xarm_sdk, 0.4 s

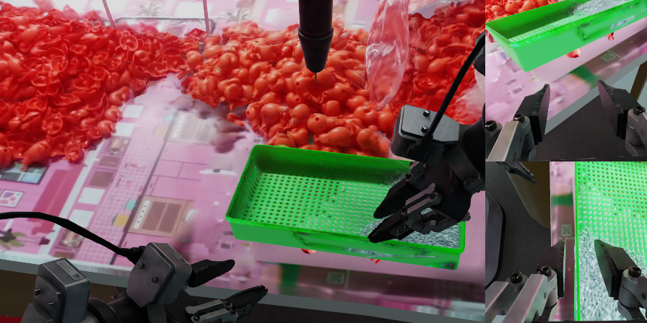R 471 -176 82, 3 59 -81, 100 1 5, 29. L 421 -46 25, 76 -50 -41, -55 -84 0, 43. Camera -83 -221 708, 68 22 -70, 24 -97 -7
right.set_servo_cartesian([470.8, -175.9, 82.1, 176.4, -36.0, 93.0])
right.set_gripper_position(245)
left.set_servo_cartesian([421.3, -45.5, 24.5, 179.9, -66.0, -33.3])
left.set_gripper_position(366)

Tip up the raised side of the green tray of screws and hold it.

right.set_servo_cartesian([470.3, -171.1, 64.7, 176.4, -35.9, 93.0])
right.set_gripper_position(241)
left.set_servo_cartesian([421.4, -45.5, 24.6, 179.9, -66.0, -33.3])
left.set_gripper_position(356)
